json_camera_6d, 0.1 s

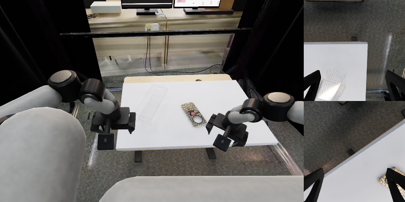R 274 146 593, -1 70 72, -81 -42 41, 89. L -120 105 522, 2 68 73, -100 3 0, 89. Base. Camera 665, 0 -70 -72
{"right": {"position": [0.274, 0.146, 0.593], "rotation": [-0.588, 0.576, -0.568, -0.809, -0.424, 0.408], "gripper": 0.089}, "left": {"position": [-0.120, 0.105, 0.522], "rotation": [0.020, 0.730, -0.683, -1.000, 0.027, 0.000], "gripper": 0.089}, "base": [0.000, 0.000, 0.000]}

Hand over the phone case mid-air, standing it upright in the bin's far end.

{"right": {"position": [0.275, 0.146, 0.593], "rotation": [-0.590, 0.576, -0.566, -0.808, -0.426, 0.408], "gripper": 0.089}, "left": {"position": [-0.120, 0.106, 0.522], "rotation": [0.020, 0.730, -0.683, -1.000, 0.027, -0.001], "gripper": 0.089}, "base": [0.009, 0.003, 0.000]}
